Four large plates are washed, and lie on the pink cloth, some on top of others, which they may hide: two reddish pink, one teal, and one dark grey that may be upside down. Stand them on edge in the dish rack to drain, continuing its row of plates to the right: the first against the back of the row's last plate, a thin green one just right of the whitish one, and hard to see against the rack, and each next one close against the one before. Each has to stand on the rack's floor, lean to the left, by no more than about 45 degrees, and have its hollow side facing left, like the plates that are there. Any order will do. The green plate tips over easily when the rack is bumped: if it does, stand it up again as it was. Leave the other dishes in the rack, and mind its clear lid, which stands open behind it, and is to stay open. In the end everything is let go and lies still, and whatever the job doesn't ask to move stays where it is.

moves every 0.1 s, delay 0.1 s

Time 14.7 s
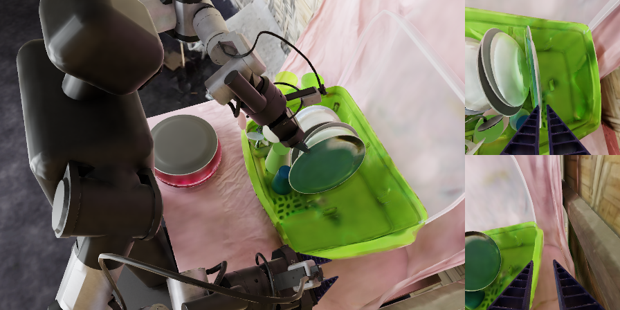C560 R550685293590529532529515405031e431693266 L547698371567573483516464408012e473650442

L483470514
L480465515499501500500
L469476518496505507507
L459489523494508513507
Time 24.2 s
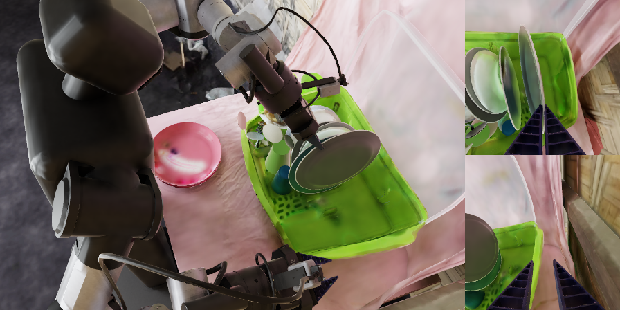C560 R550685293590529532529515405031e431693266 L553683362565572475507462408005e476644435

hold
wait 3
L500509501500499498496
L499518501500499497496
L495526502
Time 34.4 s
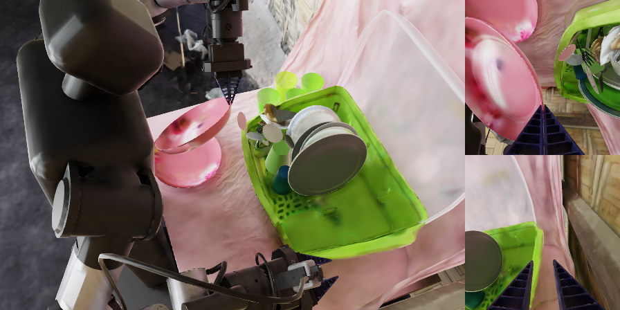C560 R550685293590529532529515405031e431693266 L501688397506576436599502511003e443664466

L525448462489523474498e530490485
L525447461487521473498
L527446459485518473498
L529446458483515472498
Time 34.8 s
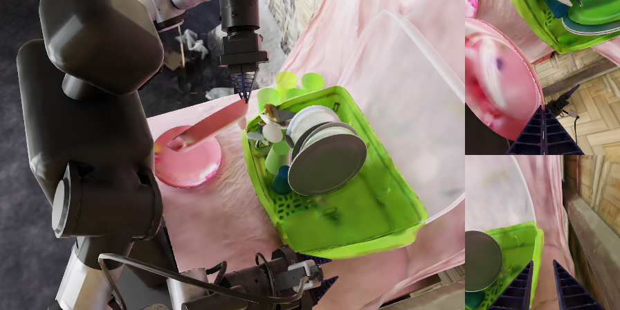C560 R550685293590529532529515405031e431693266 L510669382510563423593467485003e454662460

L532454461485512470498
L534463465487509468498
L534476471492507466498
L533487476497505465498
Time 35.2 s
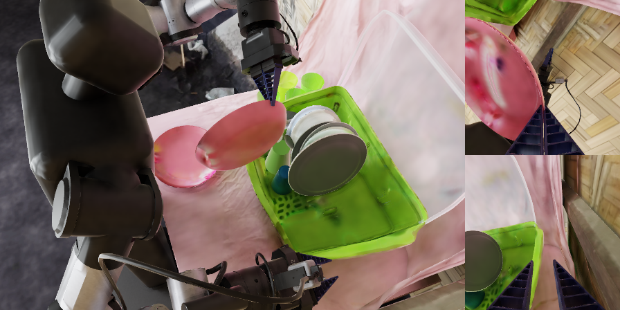C560 R550685293590529532529515405031e431693266 L523651366519539410564425481003e464664449

L532498482502503465498
L532506485505502466498
L531516489509501467498
L530523491511501468498
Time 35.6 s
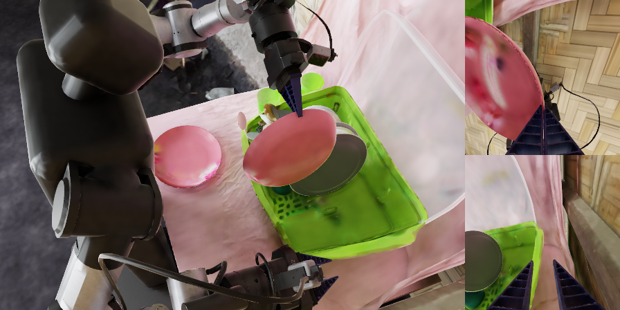C560 R550685293590529532529515405031e431693266 L538652358534530411510405472003e467669441

L528530494512502472498e501515485
L528536496512501475498e500516485
L524539499509501483498
L519542500507501489498
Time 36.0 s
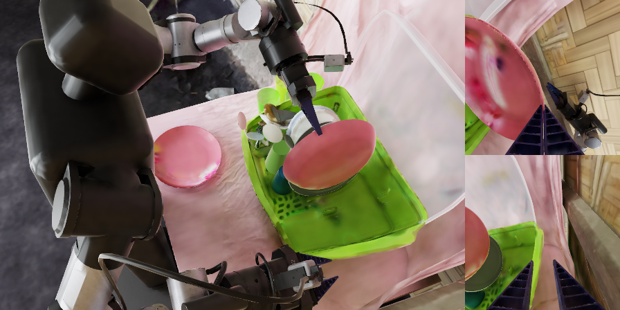C560 R550685293590529532529515405031e431693266 L549665356543530415474414456003e467674436

L514539502503499495498
L509534503
L505520502
L502507500
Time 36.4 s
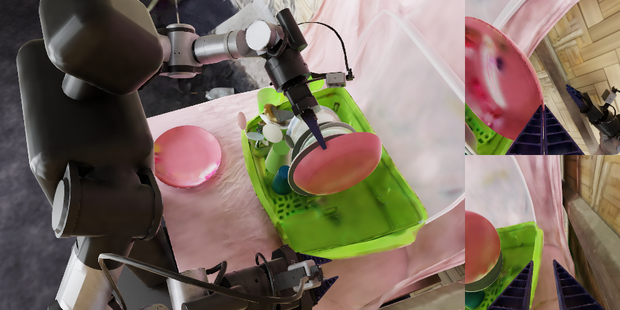C560 R550685293590529532529515405031e431693266 L553678357545530416470416454003e466678434

hold
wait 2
L502510498502501501498
L503519497505501501498
L502524495505500502498
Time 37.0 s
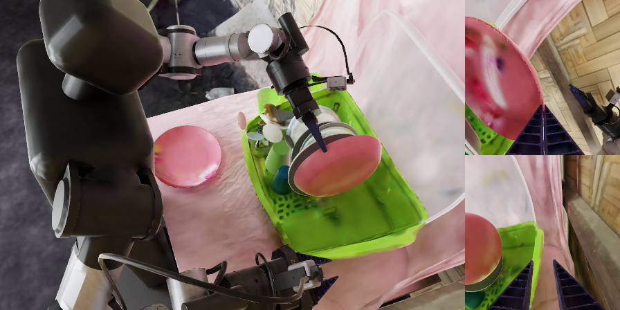C560 R550685293590529532529515405031e431693266 L554681357545532416470417452003e466679433

L502524494504500501498
L502522493504501501498
L502521494503500502498e502497500
L502516495e501497502
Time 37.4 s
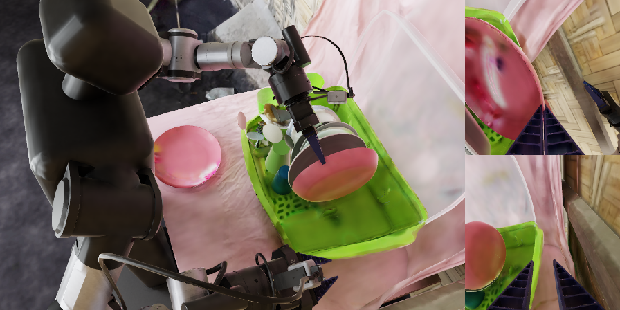C560 R550685293590529532529515405031e431693266 L555690353544538418472420448003e467679431

L501516497502500501498
L501512496
L501510495502500500498
L500506498
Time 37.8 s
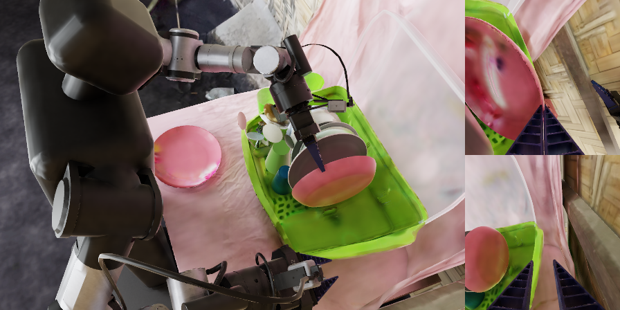C560 R550685293590529532529515405031e431693266 L556696352544540419472421446003e467679431

L500502500
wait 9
L499501503502498501509
L498501506504496501500
L497502508506495501500
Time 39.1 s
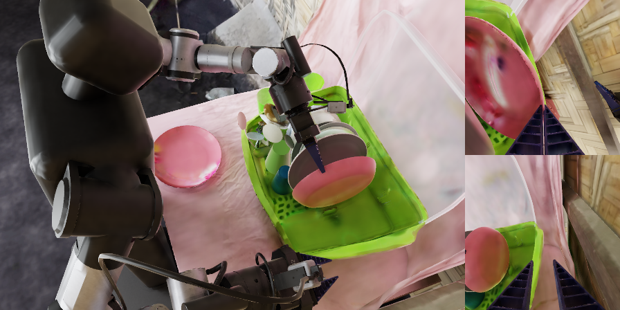C560 R550685293590529532529515405031e431693266 L556696353545542421474422443004e467678432

L496502509507494502500
L496502511510492503500
L495502512512492503509e503485513
L495502512514491504500e506482509
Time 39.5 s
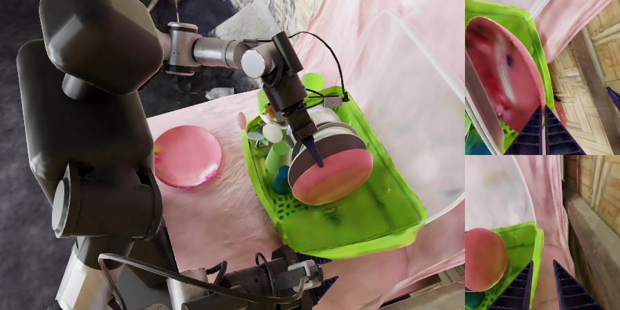C560 R550685293590529532529515405031e431693266 L555696358552554434486429431006e467675436

L495503512515490505500
L495503511514491505509
L496503511514491505500
L496504509512492505509
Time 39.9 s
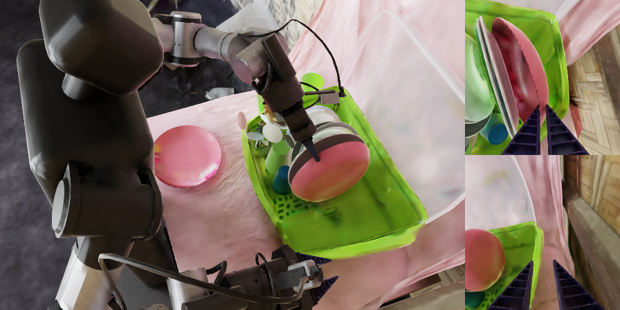C560 R550685293590529532529515405031e431693266 L554697363556569455503444417011e470668436

L496504506510494504500
L497504504505497502514
L498504502502500501510
L498503500500500501505
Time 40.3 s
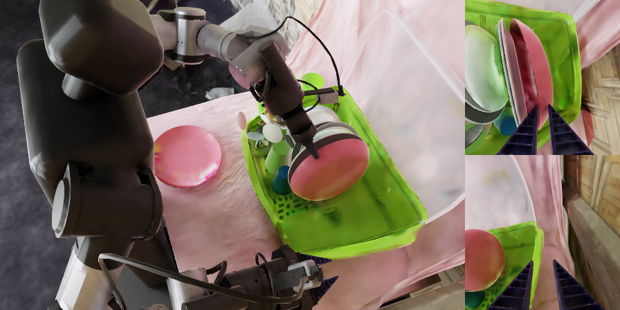C560 R550685293590529532529515405031e431693266 L553697364556574464509451413020e473665434

hold
hold
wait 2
L498501502502500501500
L498500504503499502500
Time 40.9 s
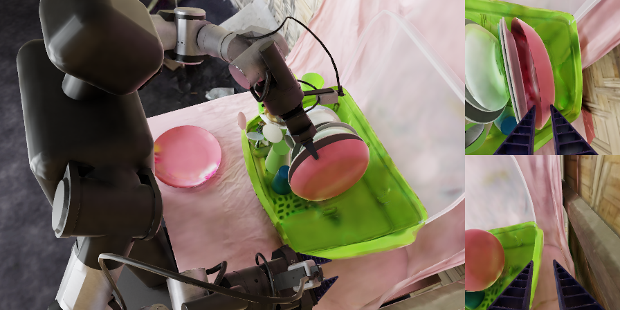C560 R550685293590529532529515405031e431693266 L552698365556575465510452413022e473664434

L498500505504498502495
L498499505504497501495
L499499505504497501495
L498498505504498501495
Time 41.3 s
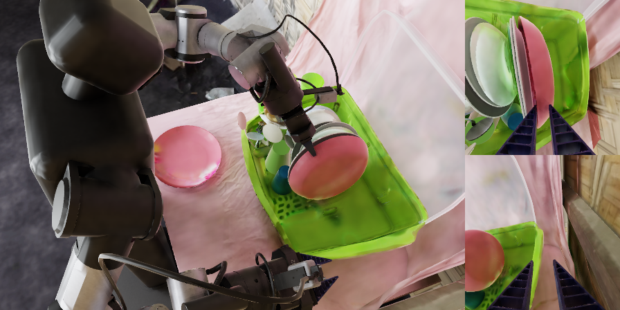C560 R550685293590529532529515405031e431693266 L551698367555579471514457411018e474662434

L499497506503498501495
L500497506504498501495
L500498505503498501509
L501498503
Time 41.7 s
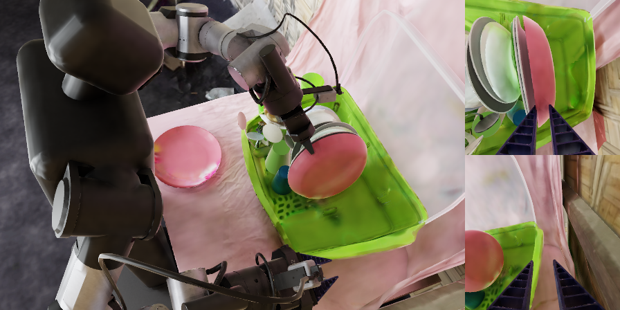C560 R550685293590529532529515405031e431693266 L550698369553581476517462409019e475661433

L502499502
L502498500
L501498500
L501498500
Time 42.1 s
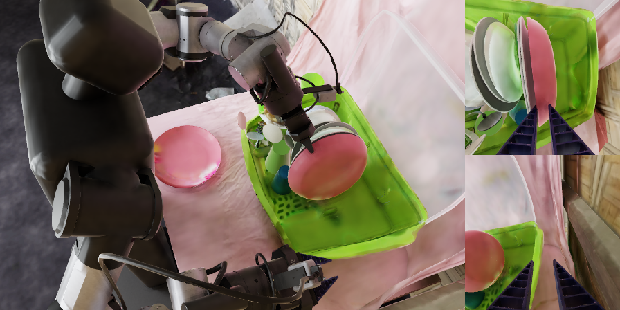C560 R550685293590529532529515405031e431693266 L551698370553581477518463409017e475660432

L501498499
L501498499
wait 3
L495493503499501500514
L490486505
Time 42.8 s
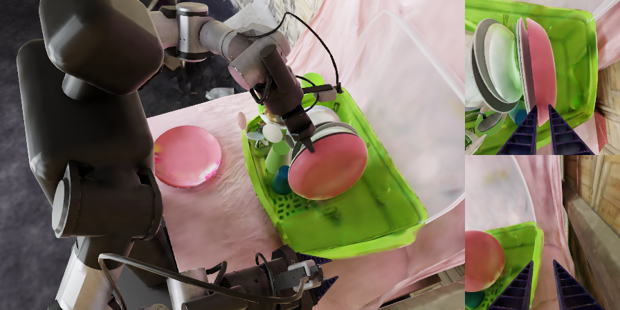C560 R550685293590529532529515405031e431693266 L550697370553581476518462409023e475659434

L486479511500500500495
L483476513500500499495
L478475521496497502495
L472478525492493505500
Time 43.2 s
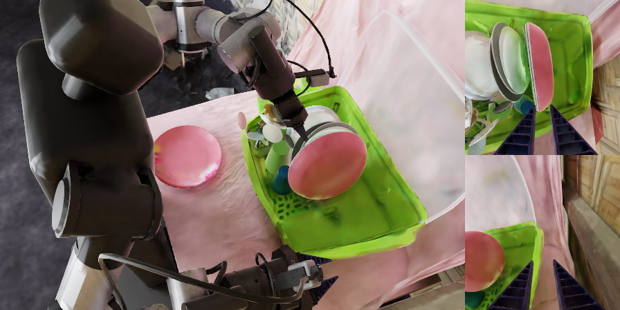C560 R550685293590529532529515405031e431693266 L542688375552581475520460411023e471658440

L471487532486487509500
L468496533481484512500
L468505537480480515500
L467508536480478516500e462511536
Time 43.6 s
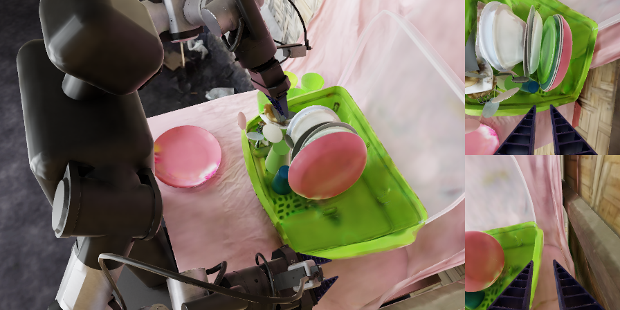C560 R550685293590529532529515405031e431693266 L530685389545582466547446431022e461661452

L467511536480477517500e458509535
L468513536481477518500
L468516533482476519500
L469517533483475519500
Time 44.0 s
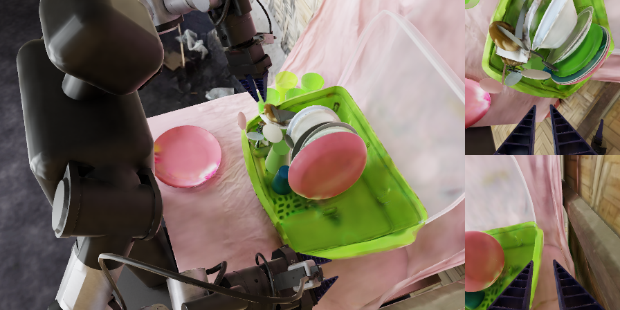C560 R550685293590529532529515405031e431693266 L516690403537582457580448469022e445666464

L468519531484476519500
L468521530484476520500e454505516
L469523527485475522500e456502513
L469526526486475523500
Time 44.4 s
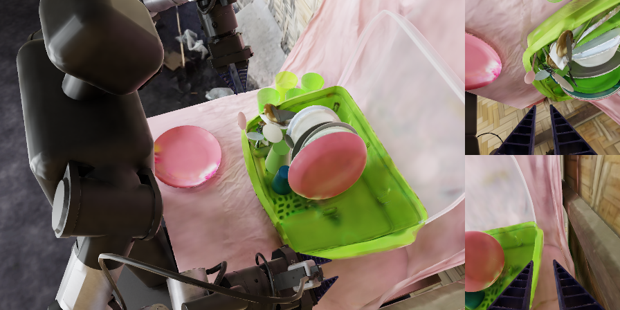C560 R550685293590529532529515405031e431693266 L505697414530581451595469506022e429670469

L469529522487476523500
L468531520487476524500
L468532516487477524500
L468533515488477524500
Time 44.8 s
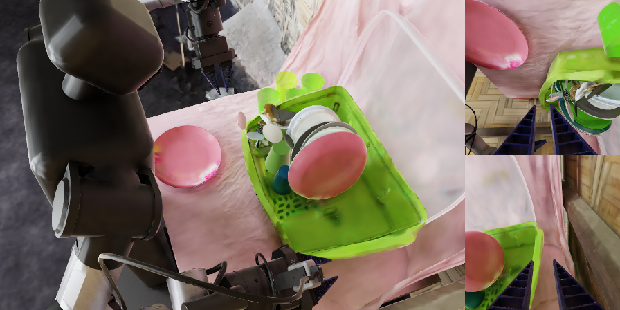C560 R550685293590529532529515405031e431693266 L492709422521580444590506543022e415672471

L468534512488477525500
L467534510488477526500
L467534509488477526500
L467534508489477525500
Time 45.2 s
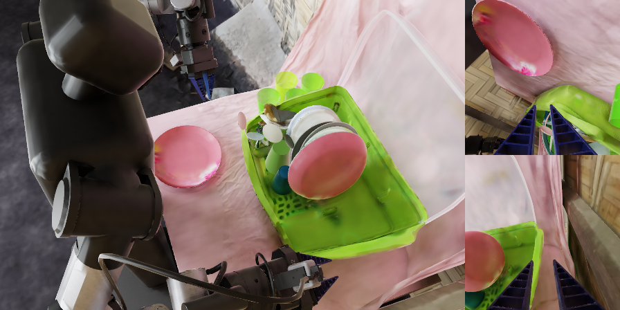C560 R550685293590529532529515405031e431693266 L479722427513576436562544565022e403674469

L468533507491478524500
L470530506491480523500
L474526505492482520500
L476525504493483518500
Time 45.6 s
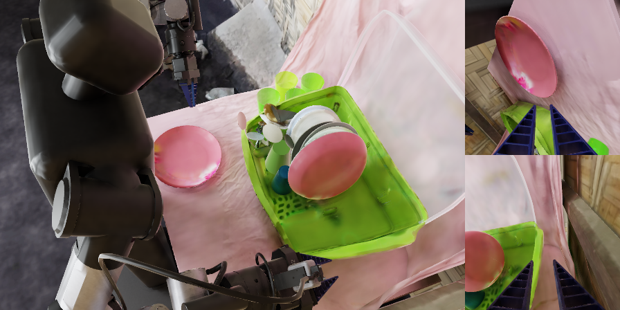C560 R550685293590529532529515405031e431693266 L467735430509570429521568570022e395676467

L479521502494486515500
L482518502495488513500
L490509501497493507500
L496503500499498503500
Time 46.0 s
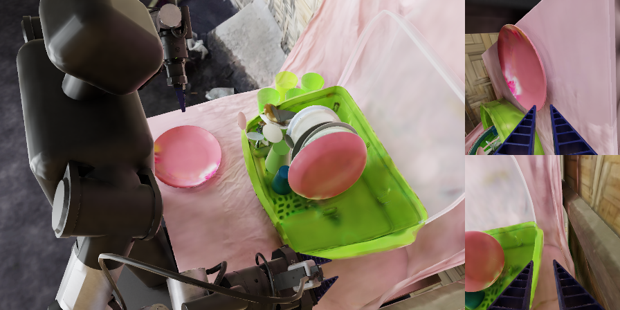C560 R550685293590529532529515405031e431693266 L459743431509567426493575566022e391676465

hold
hold
hold
hold
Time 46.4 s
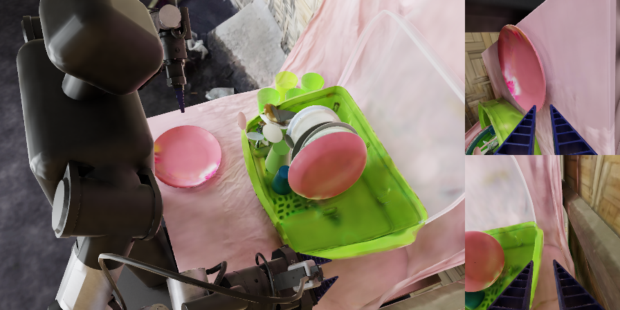C560 R550685293590529532529515405031e431693266 L459743431509567426492575566022e391677464

L500509490
L501518481
L502520476
L502518478
L503515481
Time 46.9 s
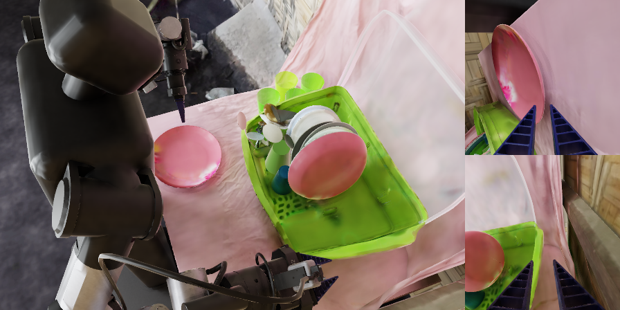C560 R550685293590529532529515405031e431693266 L460750425509567426492574566022e391680462

L503512484
L502506491501500500479
L501501496500500500479
L500500499500500499491
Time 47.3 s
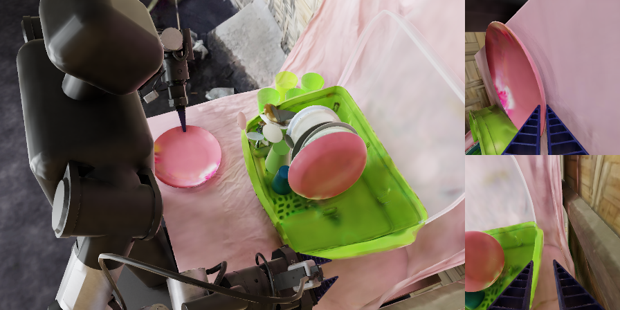C560 R550685293590529532529515405031e431693266 L460754420509567426491574567004e391683460

hold
hold
L502499499
hold
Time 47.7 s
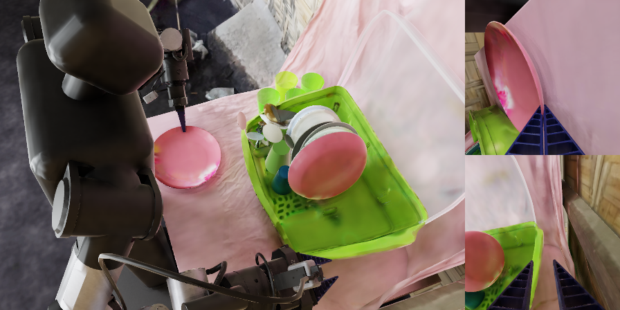C560 R550685293590529532529515405031e431693266 L460754419509567426492574567004e391683460

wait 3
L500488500
L500477500
L499467501
L498462500
L499460500
